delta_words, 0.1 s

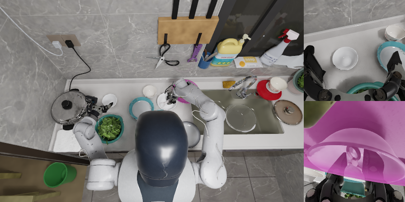R 123 1150 541, -31 95 1, 50 17 -85, 29. L -337 941 453, 26 28 92, 96 -2 -26, 121. Camera 1401, -1 90 43, 100 1 0

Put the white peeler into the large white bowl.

R down 5 tipaway 0 close 29
